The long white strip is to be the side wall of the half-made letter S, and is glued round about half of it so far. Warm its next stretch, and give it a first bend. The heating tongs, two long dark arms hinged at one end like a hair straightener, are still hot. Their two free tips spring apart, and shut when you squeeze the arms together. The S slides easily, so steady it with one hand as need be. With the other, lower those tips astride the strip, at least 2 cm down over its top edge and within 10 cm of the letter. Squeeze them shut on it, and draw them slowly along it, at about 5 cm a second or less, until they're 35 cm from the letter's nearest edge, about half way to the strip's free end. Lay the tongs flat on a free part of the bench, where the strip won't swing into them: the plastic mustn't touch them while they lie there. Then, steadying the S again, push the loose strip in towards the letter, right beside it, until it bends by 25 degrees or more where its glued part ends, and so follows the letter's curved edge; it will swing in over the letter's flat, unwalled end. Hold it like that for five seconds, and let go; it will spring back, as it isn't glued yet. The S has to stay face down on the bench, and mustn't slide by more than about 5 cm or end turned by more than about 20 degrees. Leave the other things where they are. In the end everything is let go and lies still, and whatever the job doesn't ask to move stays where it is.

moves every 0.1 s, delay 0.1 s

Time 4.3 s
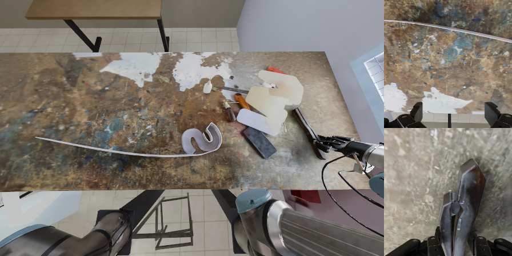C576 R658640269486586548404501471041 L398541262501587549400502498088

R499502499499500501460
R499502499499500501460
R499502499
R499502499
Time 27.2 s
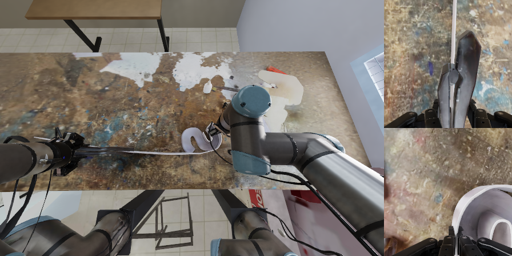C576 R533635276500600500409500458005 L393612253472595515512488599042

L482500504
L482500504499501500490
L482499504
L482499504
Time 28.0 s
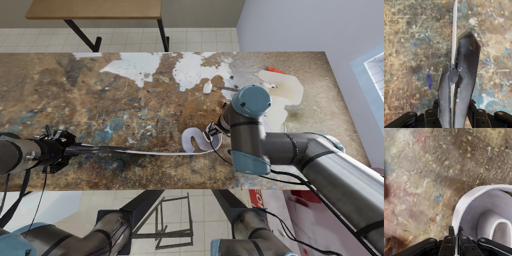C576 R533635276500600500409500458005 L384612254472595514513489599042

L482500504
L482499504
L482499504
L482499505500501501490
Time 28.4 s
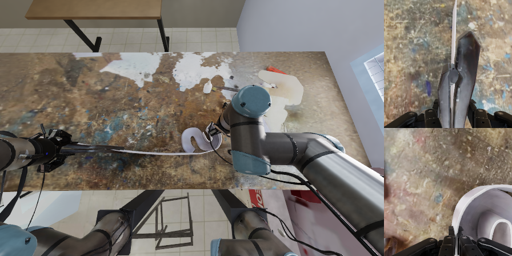C576 R533635276500600500409500458005 L380612255472595515513489598042

L483500505
L483500505
L482500505
L482499505
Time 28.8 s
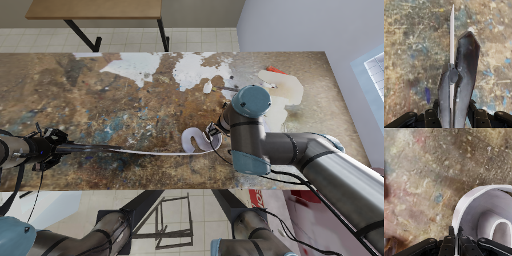C576 R533635276500600500409500458005 L376612256471595515514489598042

L482499505
L482499504499501500490
L482499504
L482500504
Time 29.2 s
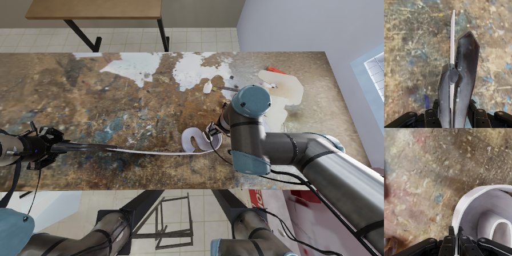C576 R533635276500600500409500458005 L372612257471595514515489598042

L483500505
L483500505
L483500505
L482499505
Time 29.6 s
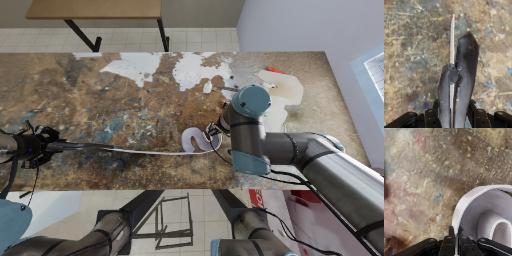C576 R533635276500600500409500458005 L368612258471595514515490598042

L482499505
L482499505
L482499505500500501490
L482499505
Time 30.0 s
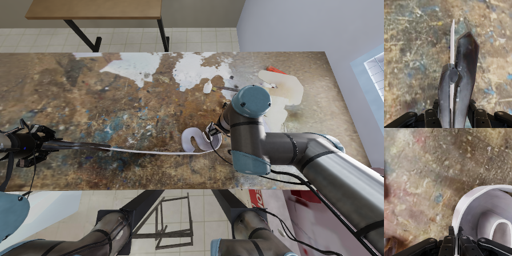C576 R533635276500600500409500458005 L363612259471595514515490598042

L482499505
L486499504
L491500503
L495500502
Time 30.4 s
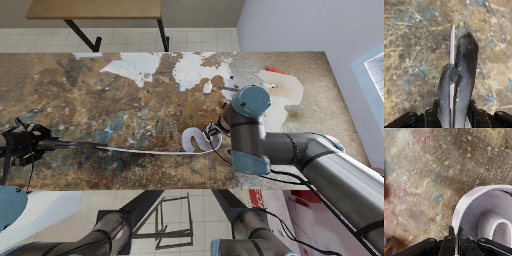C576 R533635276500600500409500458005 L359612260470595514515491598042

L497500501
hold
hold
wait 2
L500499501500501500514
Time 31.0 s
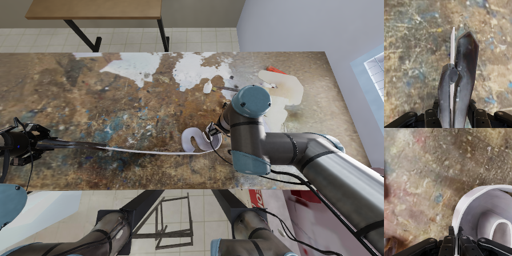C576 R533635276500600500409500458005 L358612260470594514515491598042

L500499501500501500507
L500500501500501500507
L501500501500500500507
L501500501500500500507
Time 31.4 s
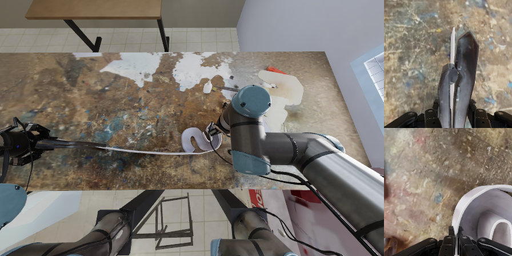C576 R533635276500600500409500458005 L358612260470594514516491598047

hold
hold
hold
hold
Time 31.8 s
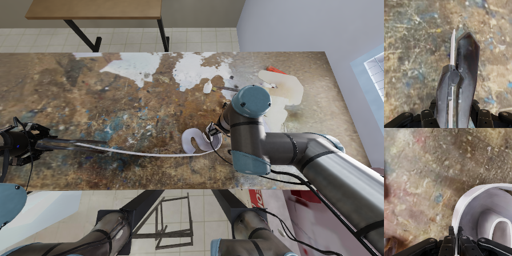C576 R533635276500600500409500458005 L358612260470594514516491598050

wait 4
L500491499
L499482500
L499465500
L499451500
L499449492499499495500
L498450485498499490500
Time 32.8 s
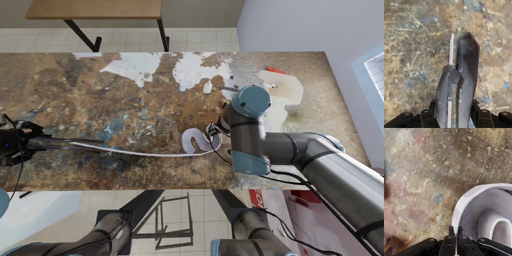C576 R533635276500600500409500458005 L358605260470594514516491598050

L495475465496498484500
L493499448495497479500
L490524433494496475500
L489542423494496473500
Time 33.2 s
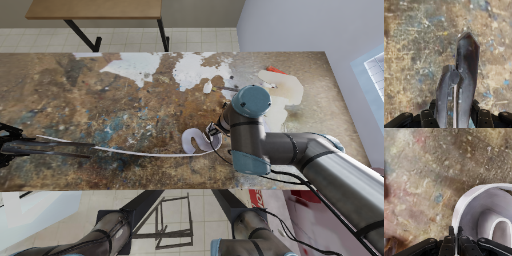C576 R533635276500600500409500458005 L357598254481598510513492599050

L489558421494496471500
L490568422494495470500
L493576437494495470500
L496582452494495471500
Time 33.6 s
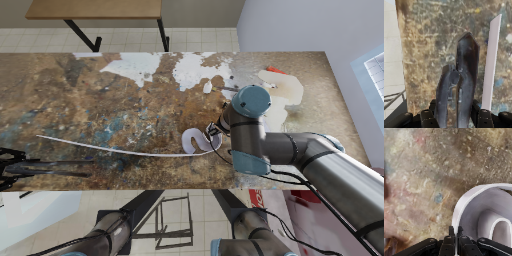C576 R533635276500600500409500458005 L354610235504600504509496600050

L499578469495496474500
L501573481496496477500
L501561490497497484500
L501551494498498490500
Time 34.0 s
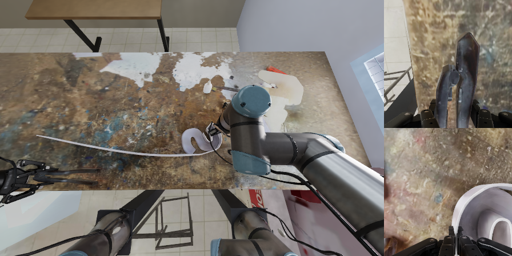C576 R533635276500600500409500458005 L353628227525597499504499600050

L501539497499499494500
L501529498
L501519498500500499523
L501511499500500499523
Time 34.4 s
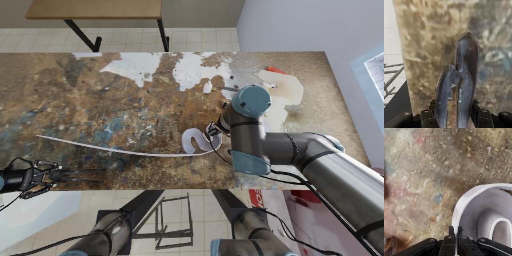C576 R533635276500600500409500458005 L353639226532595498503501600050

L501506499500500500523
L500503499500500500523
L500502499500500500512
hold
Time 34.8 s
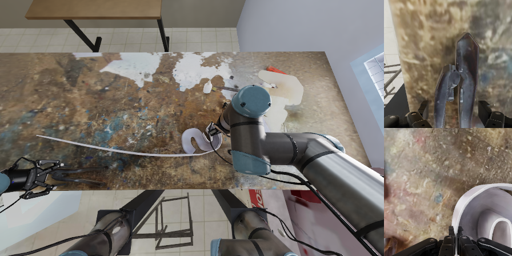C576 R533635276500600500409500458005 L353640226532595498503501600073

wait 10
L500487500
L500475500500499500500
L513461502500498500460
L525450504500497501460
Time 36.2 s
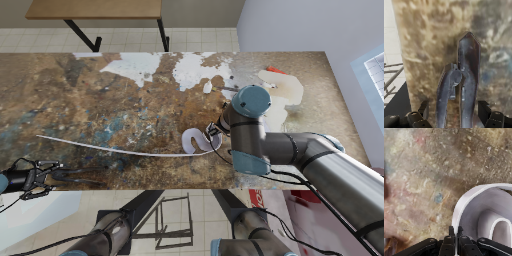C576 R533635276500600500409500458005 L354639225532595498503501600073

L551458507500496501460
L573469509500495501490
L591482509500495501460
L602492509500495501460
